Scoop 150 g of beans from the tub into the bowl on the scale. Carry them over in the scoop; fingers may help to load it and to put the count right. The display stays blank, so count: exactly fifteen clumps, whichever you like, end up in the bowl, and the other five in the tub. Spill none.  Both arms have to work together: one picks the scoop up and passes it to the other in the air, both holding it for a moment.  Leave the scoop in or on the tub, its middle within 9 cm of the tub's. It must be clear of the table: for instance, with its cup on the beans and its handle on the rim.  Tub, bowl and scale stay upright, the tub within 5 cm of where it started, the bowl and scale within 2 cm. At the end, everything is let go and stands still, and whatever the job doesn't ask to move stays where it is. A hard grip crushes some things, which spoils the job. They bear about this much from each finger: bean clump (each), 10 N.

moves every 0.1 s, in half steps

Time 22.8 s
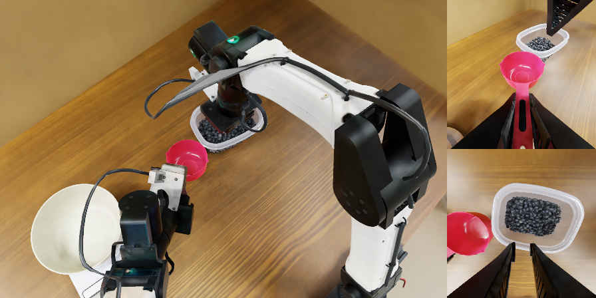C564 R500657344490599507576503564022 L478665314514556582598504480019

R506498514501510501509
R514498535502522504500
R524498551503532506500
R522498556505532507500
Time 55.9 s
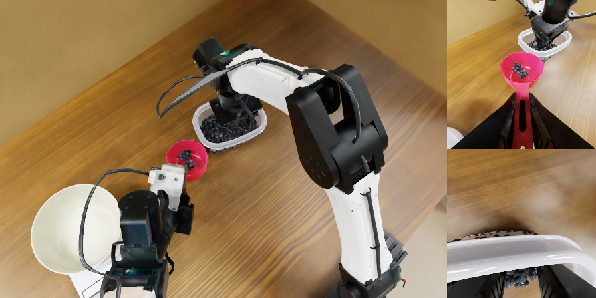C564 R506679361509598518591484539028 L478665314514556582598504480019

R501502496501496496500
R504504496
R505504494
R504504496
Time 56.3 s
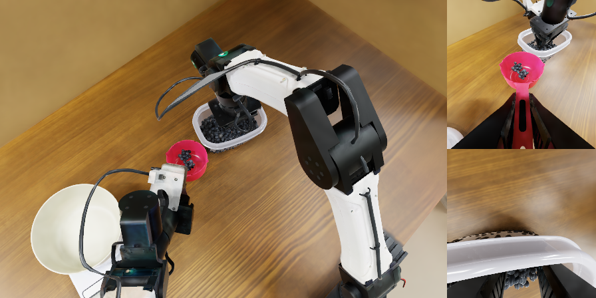C564 R506679361510598519590483540028 L478665314514556582598504480019

R503504494
R503502494
R501502496
R501500499500500500491
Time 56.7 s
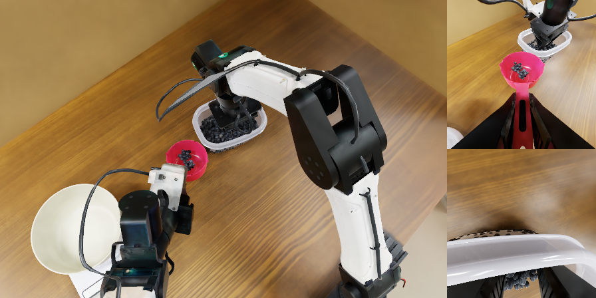C564 R507680360511598518590482540026 L478665314514556582598504480019

R500498500500500500491
R500498500500500500495
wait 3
R496474504504500504500
R493450510512500508500
R486412509516500515500
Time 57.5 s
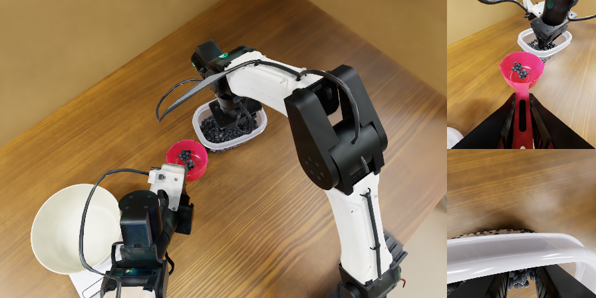C564 R507680360511598518590482540020 L478665314514556582598504480019

R478378507521498522500
R459372465506494529500
R443386420488488537500
R439428409476488535500
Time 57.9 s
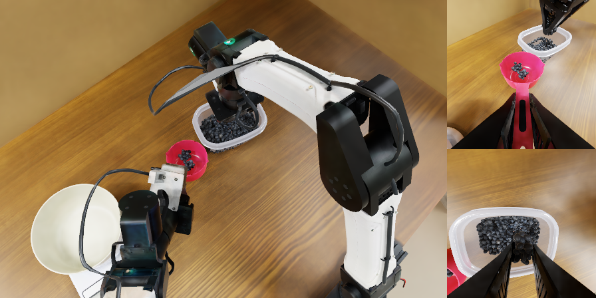C564 R503662354500598520590491544020 L478665314514556582598504480019

R441456419473490532500
R462478449480496522500
R473482476489500517500
R481480491496502516500
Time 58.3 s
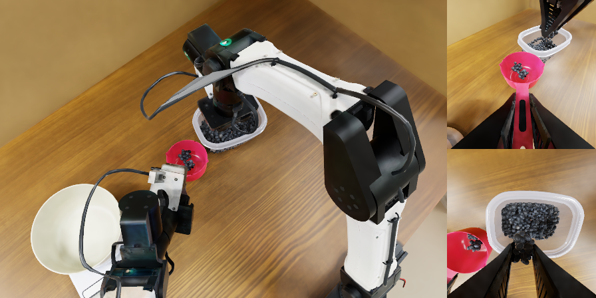C564 R499660346493599510588501547020 L478665314514556582598504480019

R486480495498504511500
R488480495499504510500
R490480496499504510500
R491480498500502508500
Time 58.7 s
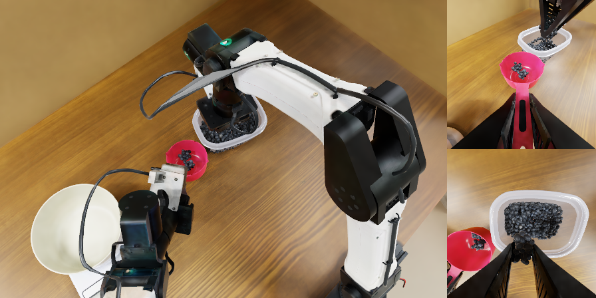C564 R498659346490599509589504546020 L478665314514556582598504480019

R494482500502502507500
R496486502
R499494501
hold
